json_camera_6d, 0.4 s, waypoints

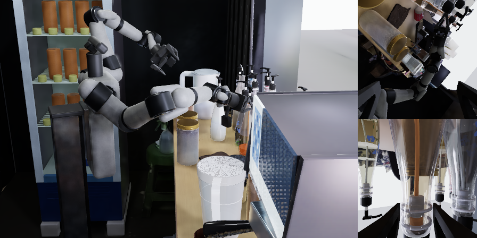R 286 -54 1762, 74 21 64, -58 -27 77, 37. L -39 -244 1961, 54 66 -53, 66 -72 -21, 90. Camera 767, 0 -94 -34
{"right": {"position": [0.286, -0.054, 1.762], "rotation": [-0.336, 0.939, 0.078, -0.583, -0.272, 0.765], "gripper": 0.037}, "left": {"position": [-0.039, -0.244, 1.961], "rotation": [0.521, 0.239, 0.819, 0.665, -0.715, -0.214], "gripper": 0.090}}

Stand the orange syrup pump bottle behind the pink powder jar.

{"right": {"position": [0.284, -0.068, 1.759], "rotation": [-0.340, 0.938, 0.072, -0.591, -0.273, 0.759], "gripper": 0.020}, "left": {"position": [-0.039, -0.244, 1.961], "rotation": [0.522, 0.239, 0.819, 0.665, -0.716, -0.214], "gripper": 0.090}}
